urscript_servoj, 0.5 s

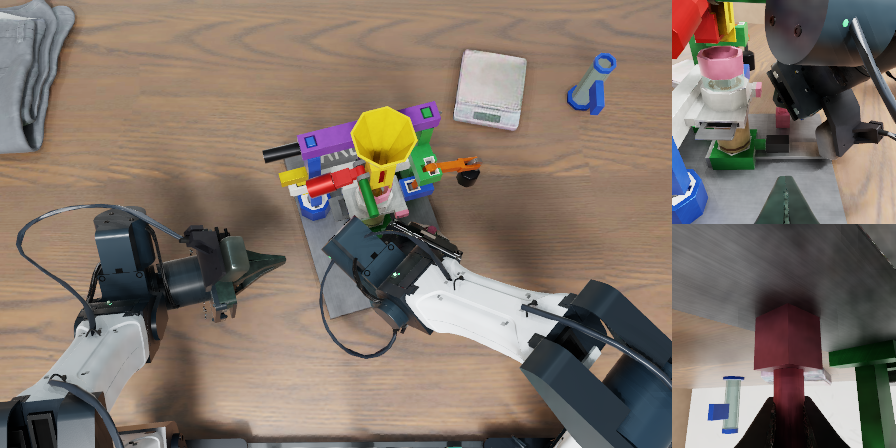R joints 48 102 50 -24 44 -110, 304 -94 59, 63 -35 -69, 48 88 -1, 13. L joints 5 78 20 11 75 45, 243 111 142, 27 -94 -20, -96 -28 1, 0. Camera 22 38 925, 33 0 -95, 0 -100 0
servoj([0.8344, 1.7862, 0.8805, -0.4252, 0.7731, -1.9142]) # right
rq_move(220) # right
servoj([0.0802, 1.3646, 0.3537, 0.1976, 1.3057, 0.7823]) # left
rq_move(255) # left

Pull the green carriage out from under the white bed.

servoj([0.8384, 1.7827, 0.8771, -0.4269, 0.7742, -1.9074]) # right
rq_move(184) # right
